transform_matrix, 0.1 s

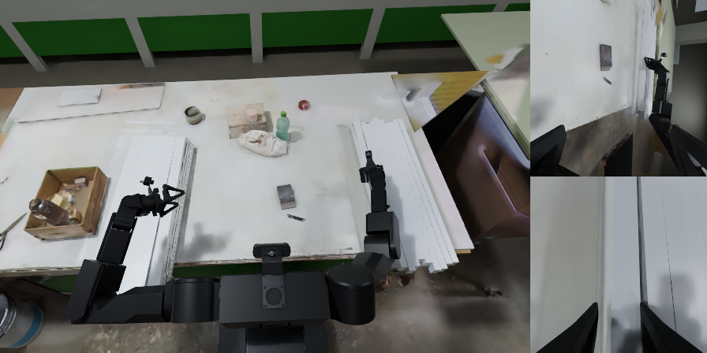R 613 -491 96, 62 -21 -75, -1 -97 26, 35. L 391 331 312, 38 -81 -45, 4 -47 88, 89. Camera -156 16 1273, 55 -1 -84, -4 -100 -2
right matrix: 0.783 -0.014 0.621 0.613 0.151 -0.966 -0.211 -0.491 0.603 0.259 -0.754 0.096; gripper: 0.035
left matrix: 0.922 0.043 0.385 0.391 0.359 -0.469 -0.807 0.331 0.145 0.882 -0.448 0.312; gripper: 0.089

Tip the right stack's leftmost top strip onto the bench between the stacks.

right matrix: 0.786 -0.009 0.619 0.613 0.151 -0.967 -0.206 -0.490 0.600 0.255 -0.758 0.093; gripper: 0.034
left matrix: 0.922 0.044 0.385 0.391 0.359 -0.469 -0.807 0.331 0.145 0.882 -0.448 0.311; gripper: 0.090
